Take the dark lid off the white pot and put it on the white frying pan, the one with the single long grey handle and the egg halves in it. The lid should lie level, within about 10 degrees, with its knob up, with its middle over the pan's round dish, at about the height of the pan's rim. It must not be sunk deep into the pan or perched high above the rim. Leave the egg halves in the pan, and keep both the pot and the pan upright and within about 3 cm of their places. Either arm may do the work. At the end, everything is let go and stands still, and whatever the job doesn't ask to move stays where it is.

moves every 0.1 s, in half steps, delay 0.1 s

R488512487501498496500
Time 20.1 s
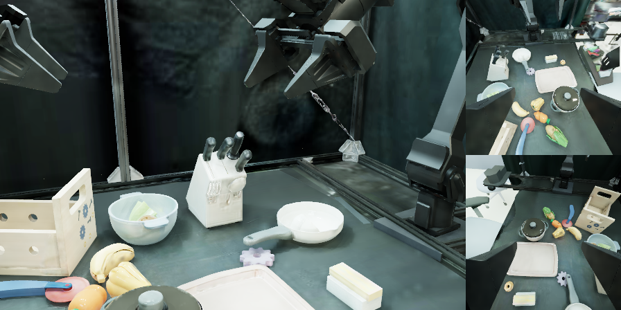C518 R510528392433564462451501587087 L455523376576562521527499404087

R477522472505498493500
R459542452510496487500
R450552437511494483500
R438568428513494479494
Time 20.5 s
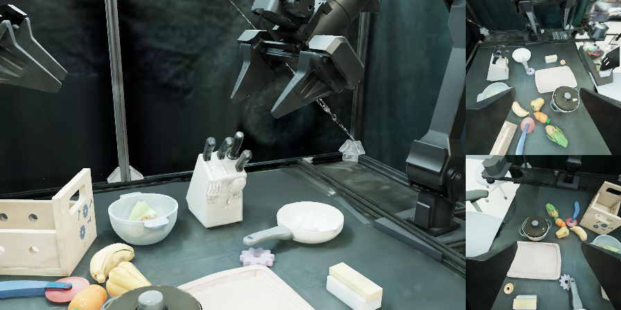C518 R504534385439570463449500586086 L455523376576562521527499404086

R433576424515494478494
R431582423515494478500
R432586426515494478500
R442584439513494479500
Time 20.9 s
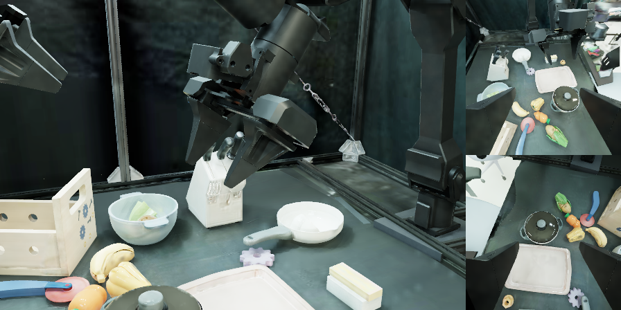C518 R491550370452582469445500584081 L455523376576562521527499404086

R451578450511494483500
R463560468507496488500
R476546480506496490500
R488522493504498495500
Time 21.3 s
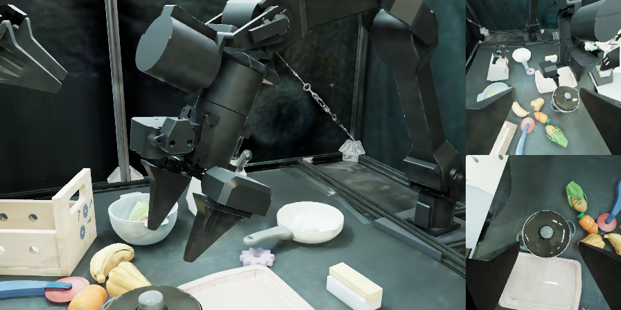C518 R482565361463589474442500582079 L455523376576562521527499404086

R497508497
hold
hold
hold
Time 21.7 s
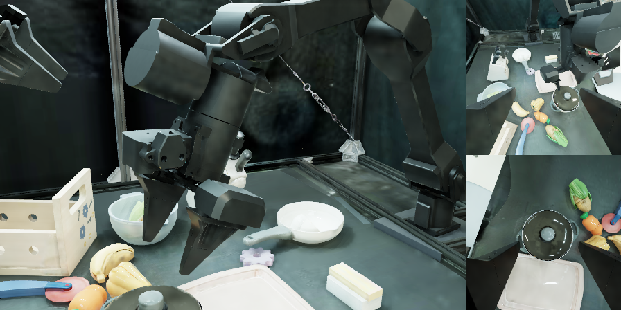C518 R482567360465590474441501581079 L455523376576562521527499404086

R493518497498502499487
R487538490498500499487
R480552486500500500481
R476560484500500500488
R481546488500502500492
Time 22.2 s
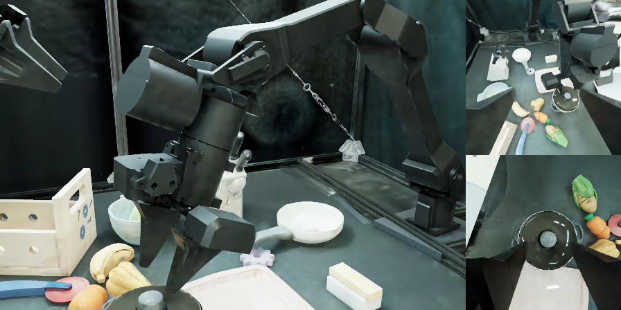C518 R479574359465590474442501581050 L455523376576562521527499404086

R488532491500500500509
R495512496500500500460
R497504497500500500460
R498500499500500500466
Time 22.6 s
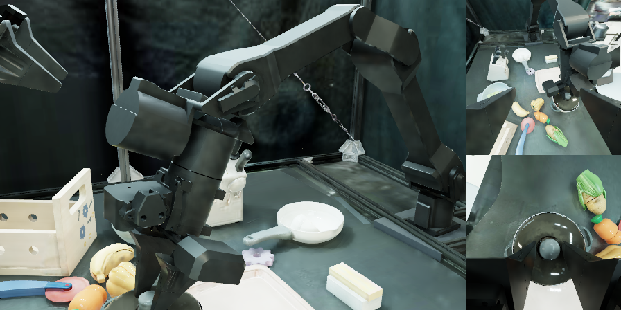C518 R477580357465590474442501581028 L455523376576562521527499404086

R499500502500500500479
R500502500500500500480
R500500500500500500480
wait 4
R502486505500504500490
R505472509
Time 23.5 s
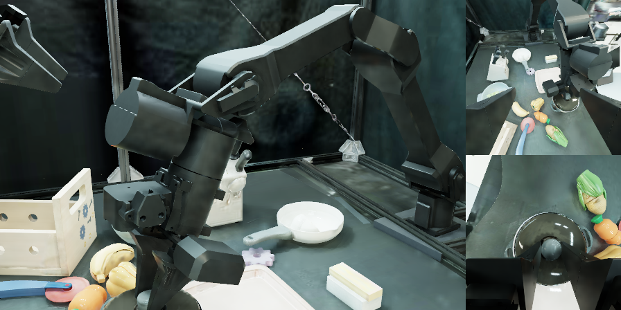C518 R477580357465590474442501581022 L455523376576562521527499404086

R520460525500508500490
R531456540500512500490
R550460563500516500490
R564466577500516500490
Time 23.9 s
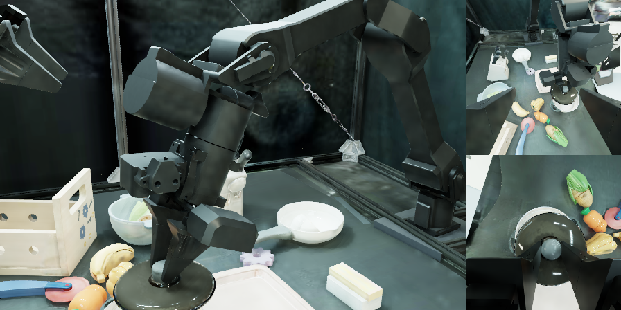C518 R482572363464590476447501585022 L455523376576562521527499404086

R575478588500518500490
R578482591500520500490
R582490592500520500490
R584492593500520500490
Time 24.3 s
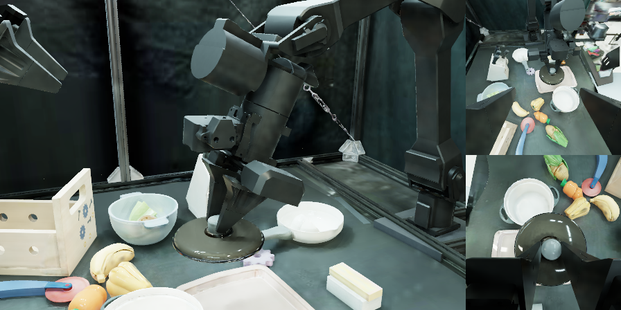C518 R497567380461590482458500591022 L455523376576562521527499404086

R584498593500520500490
R581502594500520500490
R578510595500520500490
R575514598500520500490
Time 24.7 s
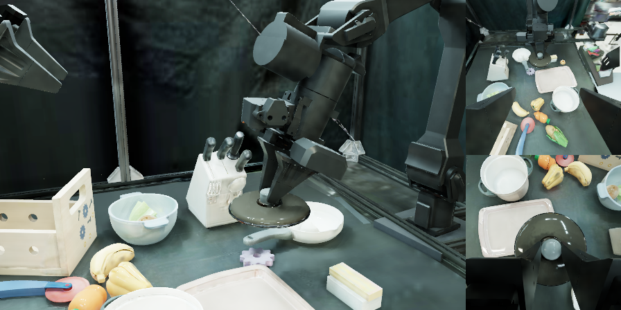C518 R514566399458590487471500596022 L455523376576562521527499404086

R569520603500520500490
R564524605500520500490
R554532599500518500490
R546538591500516500490
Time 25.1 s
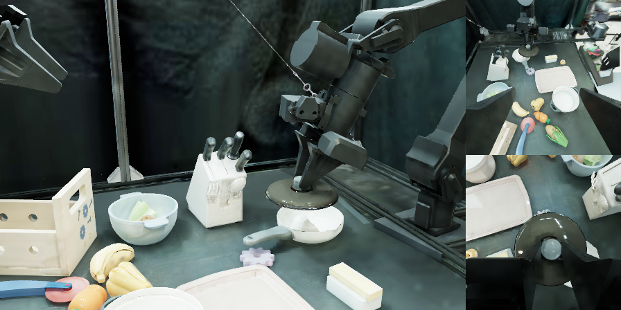C518 R527570420456590494486500599022 L455523376576562521527499404086

R532542571500514500490
R521546556500512500490
R510540530499508502490
R505532515499506502490
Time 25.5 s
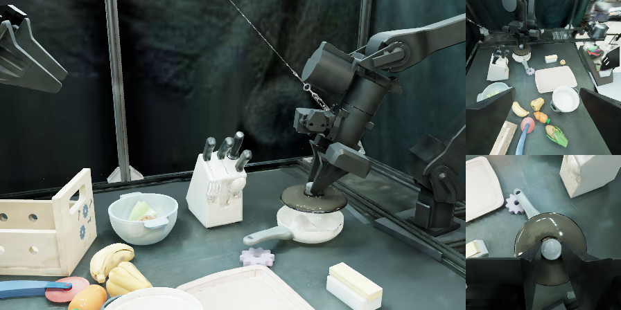C518 R534578433456590497495501600022 L455523376576562521527499404086

R501516503
R500506500
hold
hold
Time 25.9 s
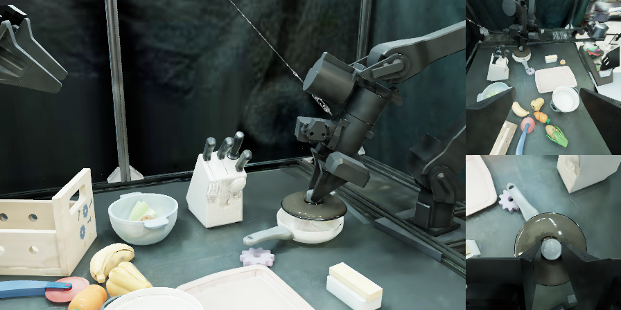C518 R534581434455589498497501600022 L455523376576562521527499404086

hold
hold
R497502501
R499506504
R499508504
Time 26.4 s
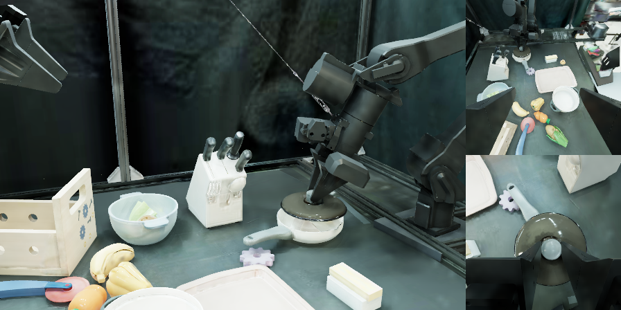C518 R534581434455589498497501600022 L455523376576562521527499404086

R499508504
R499506504
R499508504
R499510502
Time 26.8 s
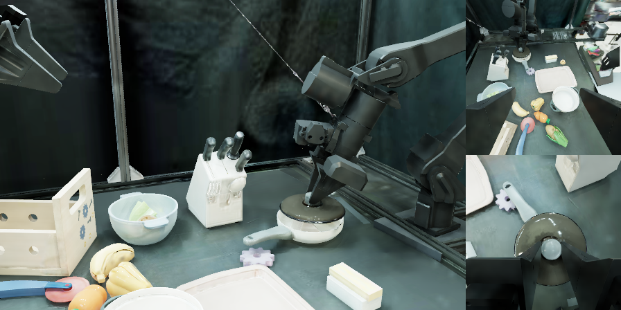C518 R533583435455589498497501600022 L455523376576562521527499404086

R498510499
R500510500
R499506502
R500506500
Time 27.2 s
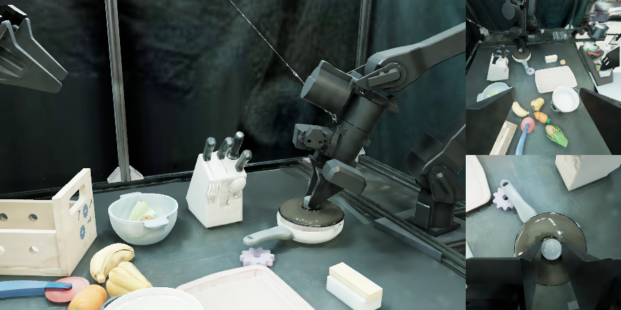C518 R533585435455589498497501600022 L455523376576562521527499404086

R500508500
R500510500
R500508500
R500506500
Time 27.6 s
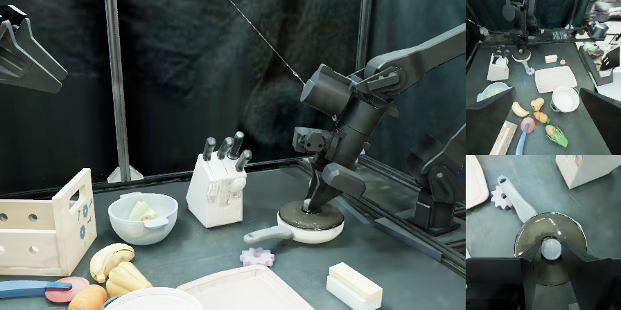C518 R533586435455589498497501600022 L455523376576562521527499404086

R500508500
R500500500
R500500500
hold
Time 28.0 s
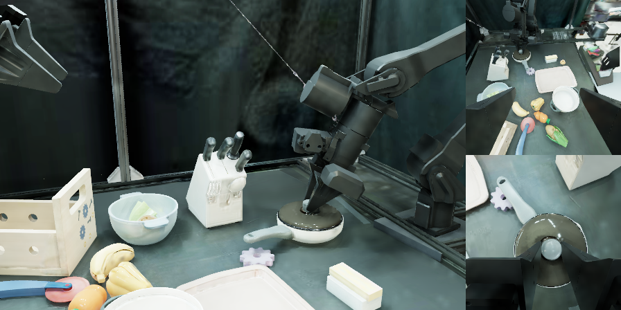C518 R533586435454589498497501600022 L455523376576562521527499404086

hold
R500502500500500500523
R500500500500500500523
R503502499500500500521
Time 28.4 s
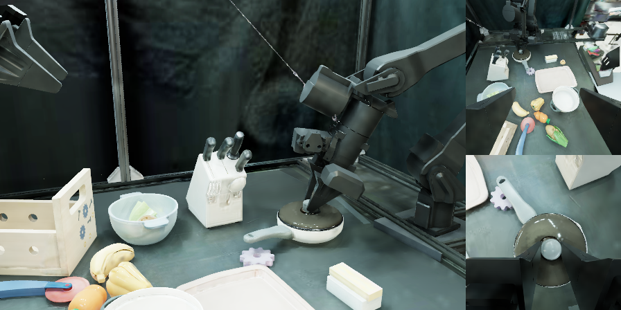C518 R533586435455589498497501600033 L455523376576562521527499404086

hold
hold
hold
hold
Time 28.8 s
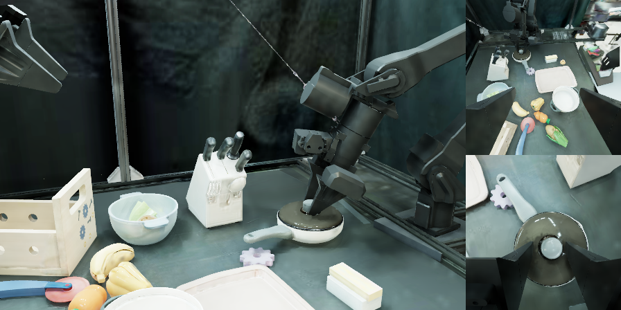C518 R533587435455589498497501600043 L455523376576562521527499404086

hold
R500476500500500500520
R502454501500500500520
R514424501500500500531
R530406501500500500520
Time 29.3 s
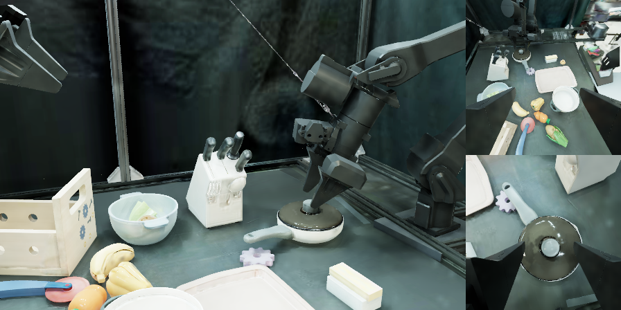C518 R533580435455589498497501600070 L455523376576562521527499404086

R530416501499500502512
R528440500
R515472500
R504490500
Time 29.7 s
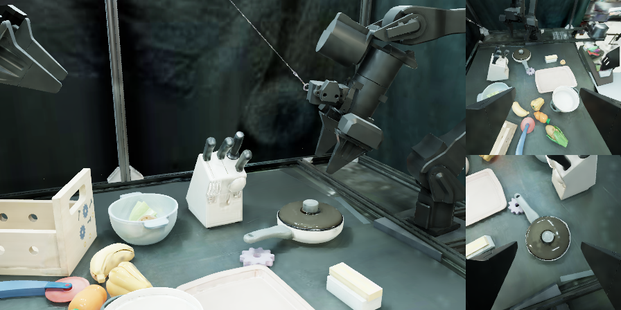C518 R538566435454589498497501600086 L455523376576562521527499404086

hold
hold
hold
hold
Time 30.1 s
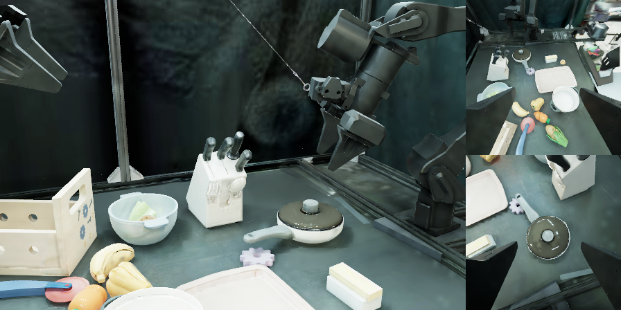C518 R539565435454589498497501600086 L455523376576562521527499404086

hold
hold
hold
hold
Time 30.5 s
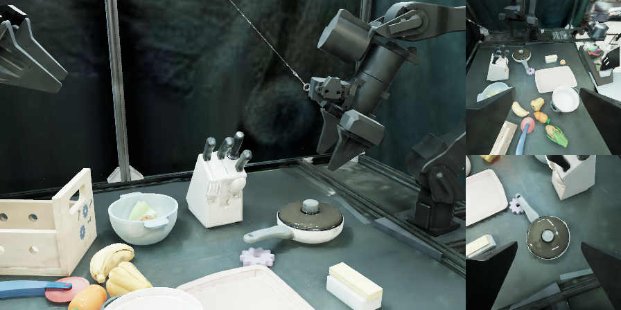C518 R539565435454589498497501600086 L455523376576562521527499404086

hold
hold
hold
hold
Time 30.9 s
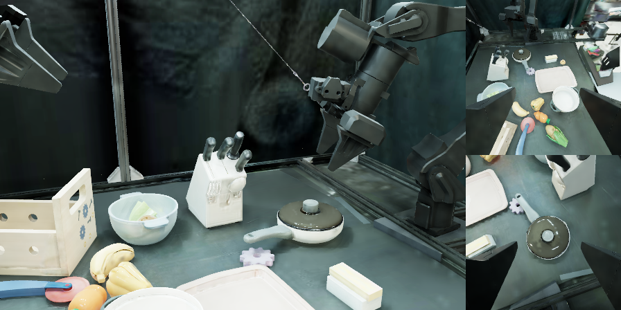C518 R539565435454589498497501600086 L455523376576562521527499404086

done
